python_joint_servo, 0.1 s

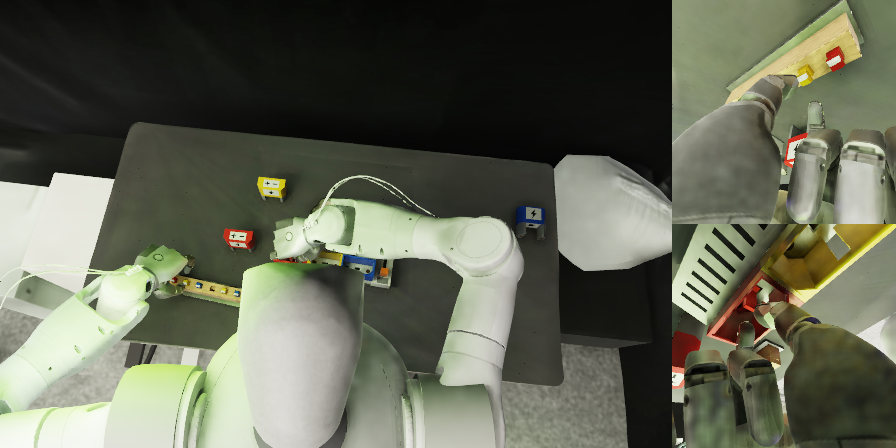R joints 95 -19 -30 88 -118 -2 22, 371 61 75, 7 8 -99, -22 -97 -9, 10, tips -46 -82 194, -44 -97 193, -29 -73 101, -9 -77 96, 10 -85 87. L joints 110 -97 -47 121 -118 11 -5, 311 313 79, -1 0 -100, 99 -15 -1, 23, tips -44 80 194, -44 113 194, -23 80 98, -2 81 92, 15 86 84. Camera 33 -36 1199, 35 -1 -94, 1 -100 1
right.servo_j([1.665, -0.324, -0.530, 1.527, -2.062, -0.042, 0.375])
right.gripper.move(0.010)
right.move_thumb(-0.046, -0.082, 0.194)
right.move_index(-0.044, -0.097, 0.193)
right.move_middle(-0.029, -0.073, 0.101)
right.move_ring(-0.009, -0.077, 0.096)
right.move_little(0.010, -0.085, 0.087)
left.servo_j([1.920, -1.700, -0.815, 2.115, -2.056, 0.200, -0.083])
left.gripper.move(0.023)
left.move_thumb(-0.044, 0.080, 0.194)
left.move_index(-0.044, 0.113, 0.194)
left.move_middle(-0.023, 0.080, 0.098)
left.move_ring(-0.002, 0.081, 0.092)
left.move_little(0.015, 0.086, 0.084)

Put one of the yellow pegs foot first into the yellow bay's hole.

right.gripper.move(0.011)
left.gripper.move(0.022)
